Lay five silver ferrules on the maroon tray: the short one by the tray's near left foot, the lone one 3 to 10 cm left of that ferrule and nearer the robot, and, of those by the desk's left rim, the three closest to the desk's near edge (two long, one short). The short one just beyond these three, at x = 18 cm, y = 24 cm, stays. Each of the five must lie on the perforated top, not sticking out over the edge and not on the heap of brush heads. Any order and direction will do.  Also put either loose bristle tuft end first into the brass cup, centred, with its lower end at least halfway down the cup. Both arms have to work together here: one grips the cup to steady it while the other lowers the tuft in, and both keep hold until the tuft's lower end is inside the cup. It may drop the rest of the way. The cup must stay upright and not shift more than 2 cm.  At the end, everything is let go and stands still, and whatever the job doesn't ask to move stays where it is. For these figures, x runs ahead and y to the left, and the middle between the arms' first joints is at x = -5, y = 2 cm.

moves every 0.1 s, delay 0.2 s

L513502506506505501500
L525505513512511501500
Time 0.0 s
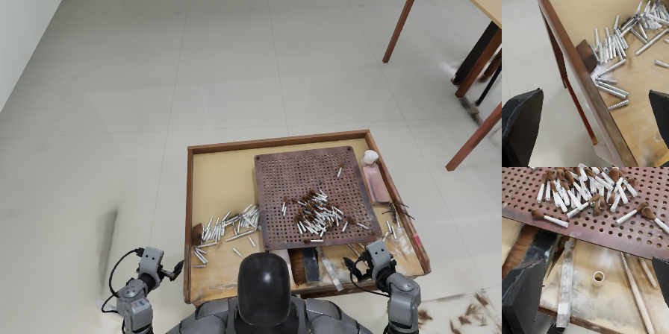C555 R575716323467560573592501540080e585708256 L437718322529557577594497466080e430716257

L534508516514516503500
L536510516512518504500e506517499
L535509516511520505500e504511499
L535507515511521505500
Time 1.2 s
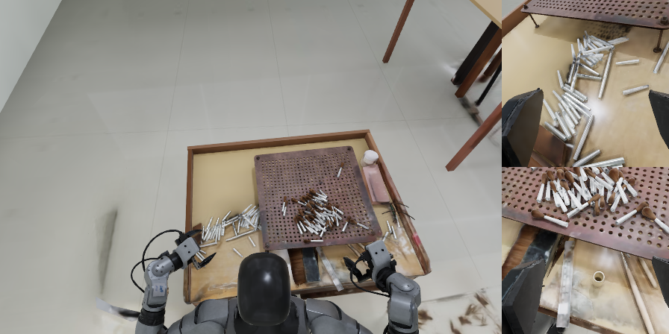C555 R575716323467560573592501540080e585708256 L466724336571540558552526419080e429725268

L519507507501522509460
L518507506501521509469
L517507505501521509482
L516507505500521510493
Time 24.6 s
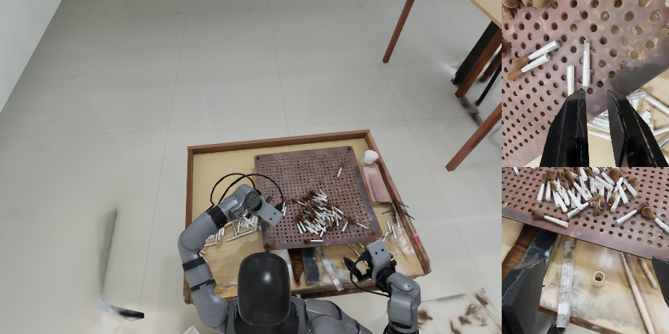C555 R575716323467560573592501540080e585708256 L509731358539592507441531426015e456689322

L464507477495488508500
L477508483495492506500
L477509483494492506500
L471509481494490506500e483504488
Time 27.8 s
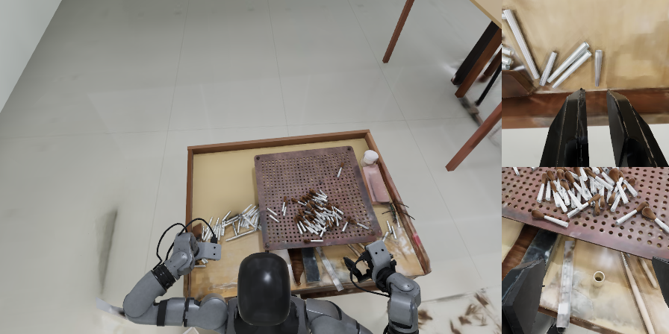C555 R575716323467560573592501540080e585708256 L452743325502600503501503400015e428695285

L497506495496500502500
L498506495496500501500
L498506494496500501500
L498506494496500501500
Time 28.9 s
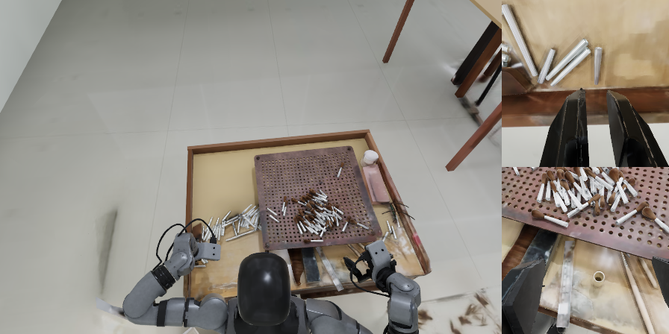C555 R575716323467560573592501540080e585708256 L452743324501600502501502400015e428695284

L499503498
hold
hold
hold
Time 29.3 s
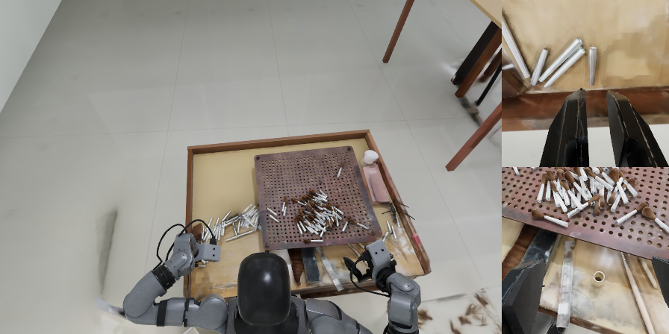C555 R575716323467560573592501540080e585708256 L451744324501600500501500400015e428695285

L499516500
L499529501500501500500
L500527501
L501518500
L502513500
L501510499
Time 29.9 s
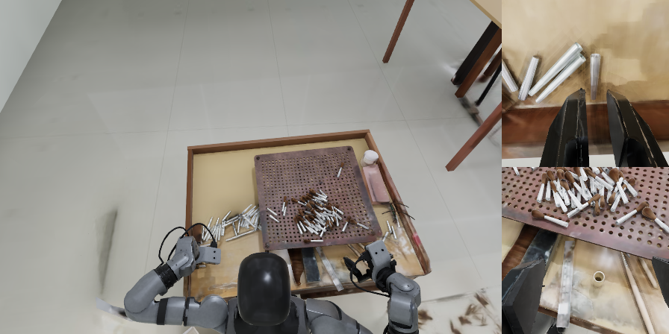C555 R575716323467560573592501540080e585708256 L451752324500600500500500400015e428696286

L501508499
L501504499499500500485
L501504499499500500485
L500503499500500500495
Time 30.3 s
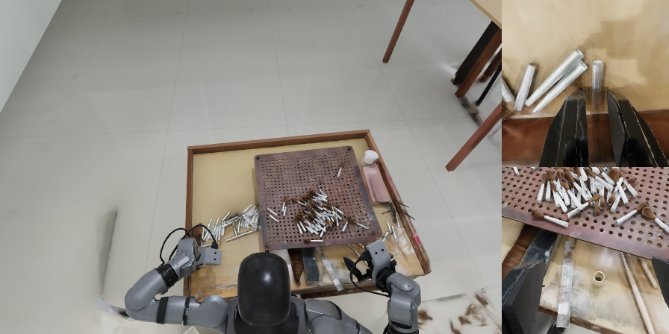C555 R575716323467560573592501540080e585708256 L451754324500600500500500400006e428696287

L500502498
L500502498
L500502498
L500496499
L500490499
L500478499
L501468501
L501476502
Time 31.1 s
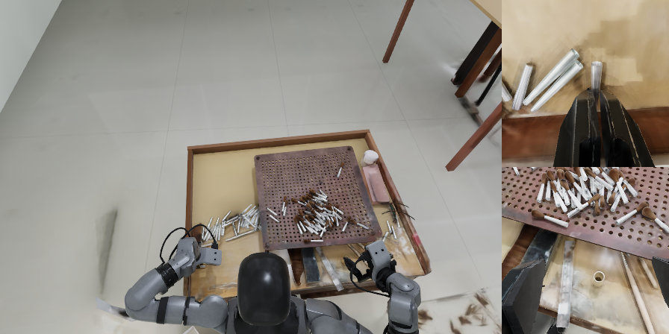C555 R575716323467560573592501540080e585708256 L451752323500600498500498400005e428696286

L500488502
L500496502
L500497502
L501497502
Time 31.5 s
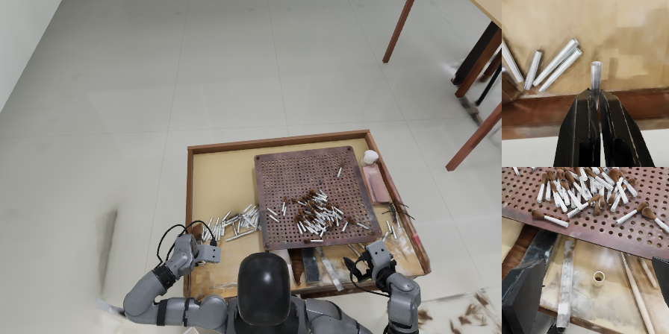C555 R575716323467560573592501540080e585708256 L451746323500600499500499400005e428695285

L501498502
L501498502
L501498502
L501498502
L501498502
L501498502
L501498502
L501498502
L514494508504505499496
L527491514506509498496
L529491512505509497496
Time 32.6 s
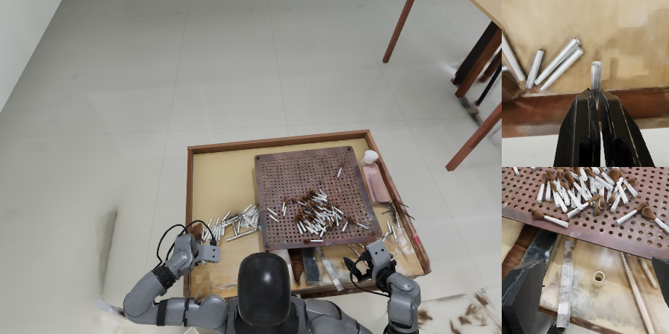C555 R575716323467560573592501540080e585708256 L452745325500600501499501400005e428695287

L529491511505508496496
L532490514507509496496
L534490515507511497496
L534489515507510497496
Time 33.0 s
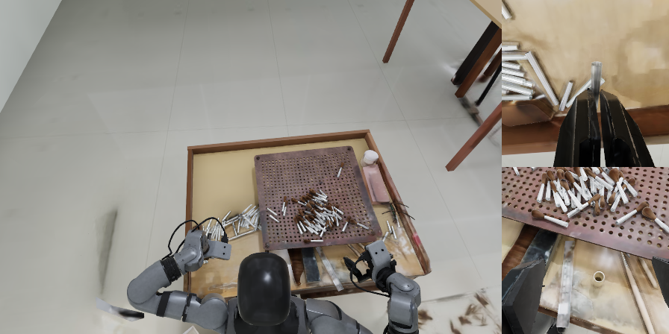C555 R575716323467560573592501540080e585708256 L462743329503600507487507401005e430692293

L535488516508510496496
L533488517508509496496
L534487518508510496496
L535487519508510496496
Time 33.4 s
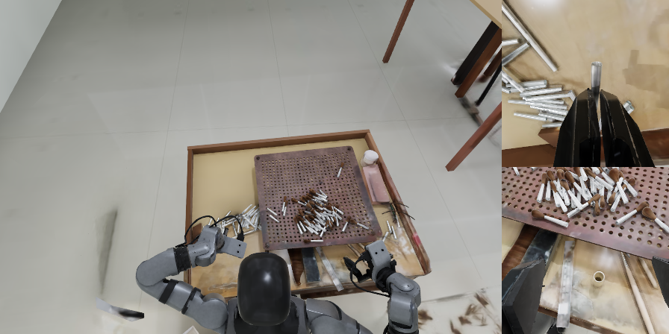C555 R575716323467560573592501540080e585708256 L474739334508599514472516405005e435688303

L534487518508509496496e516500520
L534487518509509495496e516501519
L534485521510510495496
L533484521510510496496
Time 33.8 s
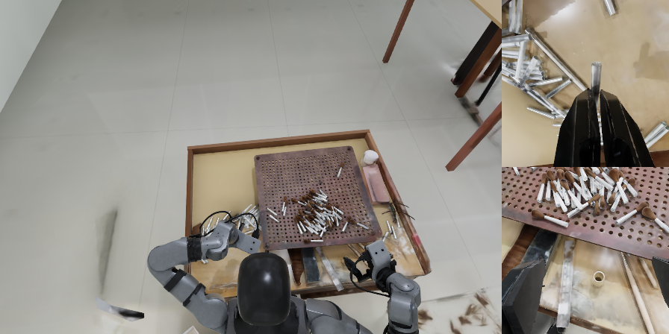C555 R575716323467560573592501540080e585708256 L487737339513597520459524412005e442686311

L534487521509510496496
L535488521510510496496
L534489521510510495496
L534492521508508496496
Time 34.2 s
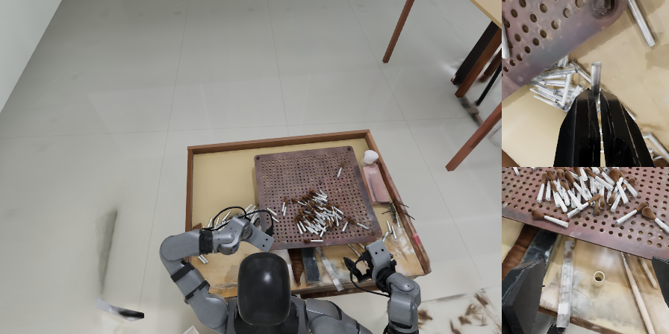C555 R575716323467560573592501540080e585708256 L500734345520594526449533421005e449686317

L535494522507506497496
L525495518505503498496
L518499516504500498496e516508509
L515504515502498499496e515510509
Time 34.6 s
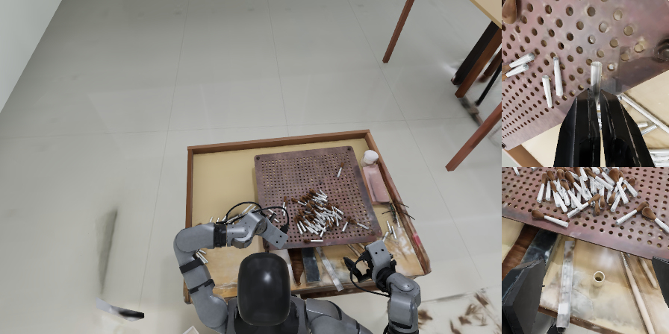C555 R575716323467560573592501540080e585708256 L513733350527591530441540430005e457687322

L514501511
L508498511503498498496
L505502508503499499496
L503502506503499499514
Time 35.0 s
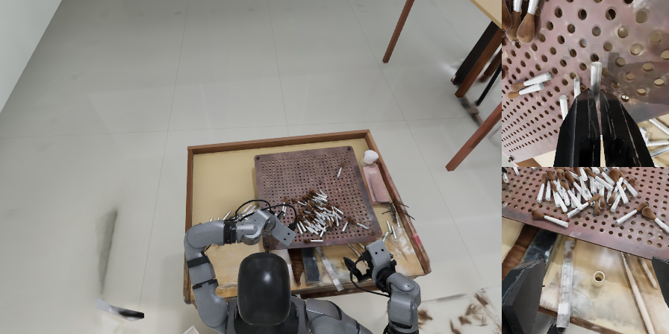C555 R575716323467560573592501540080e585708256 L518736354527591530441541430005e463690325

L501500505502499499512
L498497504502499500508
L498494504
L497485504
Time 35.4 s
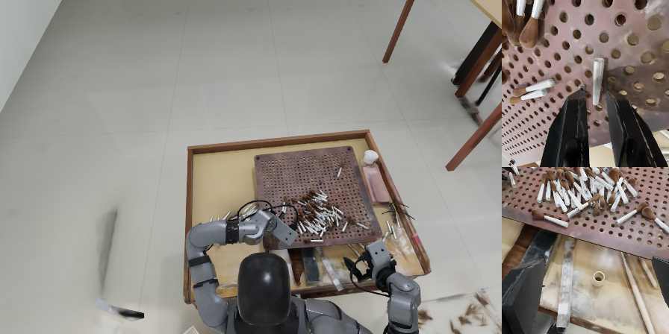C555 R575716323467560573592501540080e585708256 L520737354528591531441542431015e464691326

L496476504
L497480504
L499487502
L500492502
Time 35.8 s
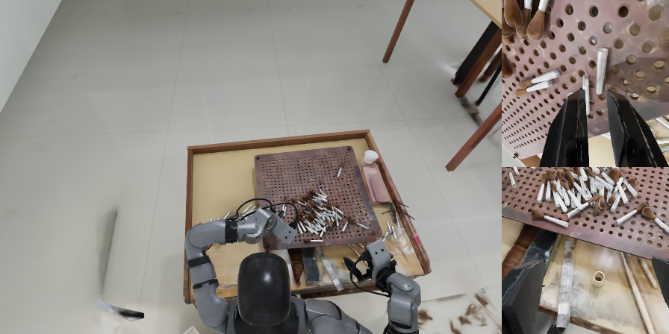C555 R575716323467560573592501540080e585708256 L519733355527591532441542431015e464690325

L500492502
L501493502
L500493503
L500492503
L501492503
L500493503
L500493502
L501493502
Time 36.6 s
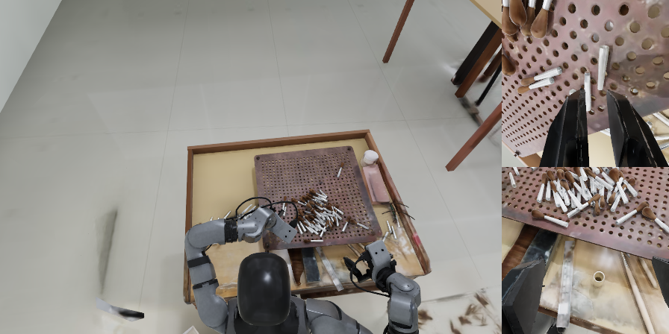C555 R575716323467560573592501540080e585708256 L519733355527591531441541431015e462689325

L501493502
L501493502
L487494496
L473494491500500499500
L470497488
L471501484497502503510
L469503482495503505510
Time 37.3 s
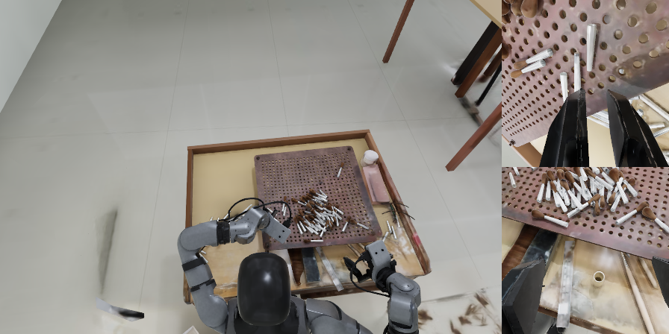C555 R575716323467560573592501540080e585708256 L511731353527591532443542430015e456688322

L464504482494502506505
L474504486495502505500
L473507486494502505500
L469508485494502506500
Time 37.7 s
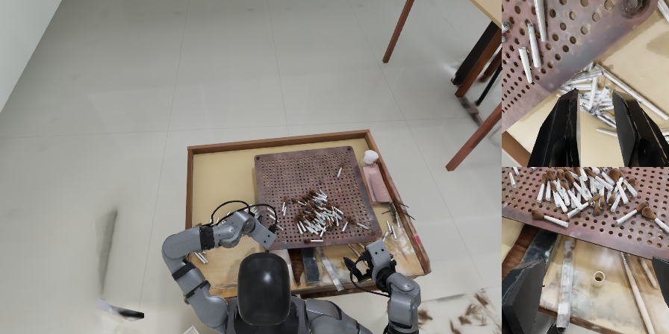C555 R575716323467560573592501540080e585708256 L499732348523593527440536428024e447688316

L462510483493501507500
L473510487494502506500e484508487
L472510487494502505500e484509485
L469508487495502505500
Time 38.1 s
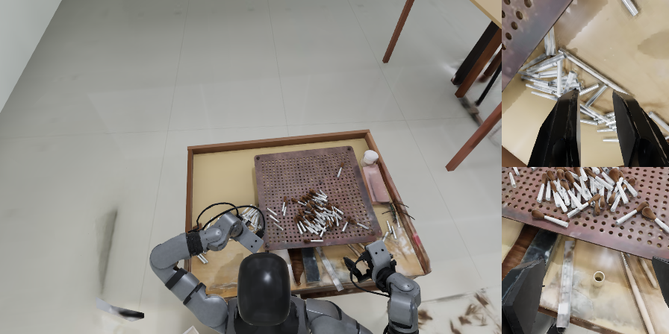C555 R575716323467560573592501540080e585708256 L488735343517597520438526426024e440690310

L464506485495502505500
L476507487496503505500
L474509486494503505500
L469511484493502506500
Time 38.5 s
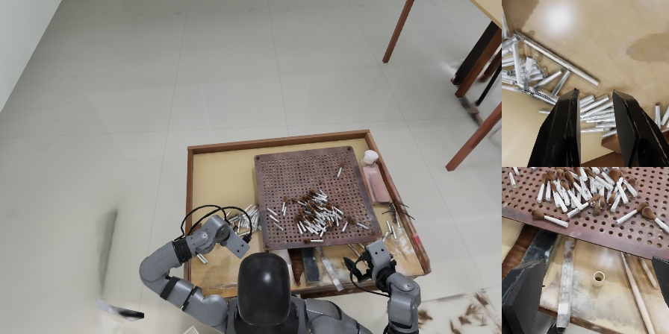C555 R575716323467560573592501540080e585708256 L477736339513598515436520426024e434692303

L463512483492501506500
L475509488494501505500
L479509490494501504500
L479509490495501503500
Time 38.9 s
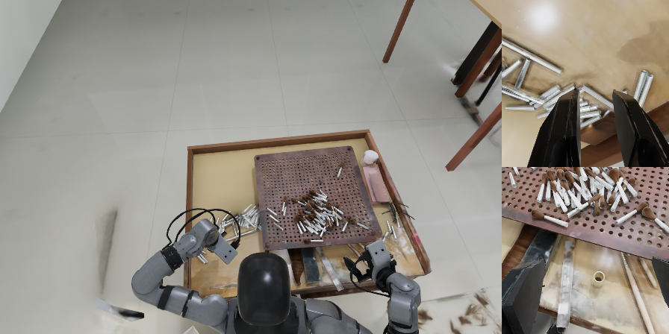C555 R575716323467560573592501540080e585708256 L467739335507599509434511426024e430694296

L478510489495500503500
L482509490495501503500
L487507492495501502500
L490507494496500502500
